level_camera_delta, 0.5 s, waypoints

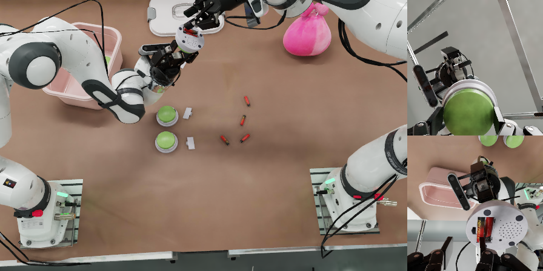R -48 731 655, -80 59 -7, 7 -2 -100, 36. L -58 782 614, 50 -87 3, -78 -46 -43, 66. Camera 1195, -1 92 39, 100 1 0

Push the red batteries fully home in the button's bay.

R489514500500500500500 L500500500500500500461
